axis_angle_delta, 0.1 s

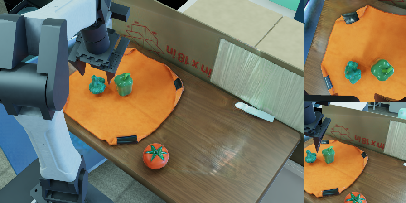R 260 165 92, 26 20 -94, 34 -93 -10, 69. Camera -154 -346 759, 50 40 -77, 62 -78 0

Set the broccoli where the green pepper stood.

position: 0.5 1.0 1.3; rotation: 0.16 -0.85 0.51 10.6; gripper: 6.8
